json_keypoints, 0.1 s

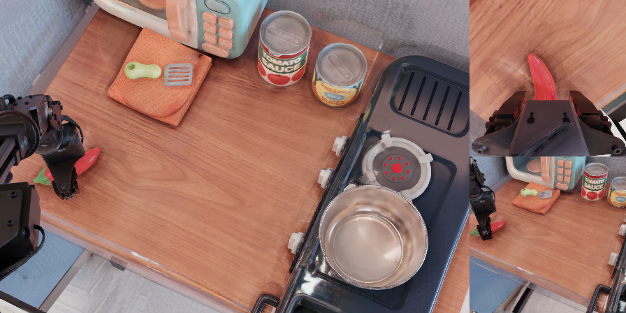R 246 160 22, 1 1 -100, -68 -74 -1, 47. Camera 38 -182 854, 35 18 -92, 45 -89 0
{"arm": {"points": [244.0, 159.0, 142.4, 268.3, 184.4, 22.8, 222.8, 134.7, 22.0]}}

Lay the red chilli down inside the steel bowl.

{"arm": {"points": [243.8, 158.8, 136.8, 251.3, 168.2, 16.8, 234.8, 150.5, 16.9]}}
